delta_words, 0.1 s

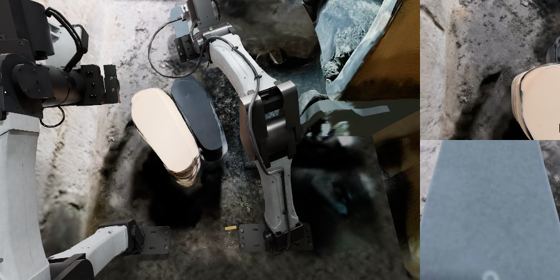R -41 620 523, -25 77 59, 92 1 39, 90. L -237 427 258, -5 86 51, 100 1 8, 97. Camera 717, 1 95 32, 100 -1 0

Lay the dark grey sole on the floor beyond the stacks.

R left 3 down 36 away 23 cw 1 close 41 L right 2 down 3 tipnear 1 cw 1 tipright 1 open 1
